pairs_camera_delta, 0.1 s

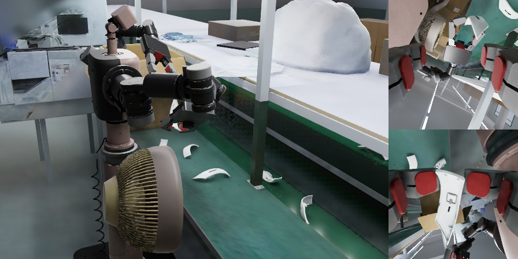R -94 0 1827, -45 32 83, -89 -13 -43, 8. L -138 -241 1870, 24 74 -63, 77 25 59, 106. Camera 867, 0 -94 -34

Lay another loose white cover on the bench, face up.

R: position x=-17 y=-59 z=+0 rotation rx=+11.0 ry=-1.2 rz=+11.8 grip=-8
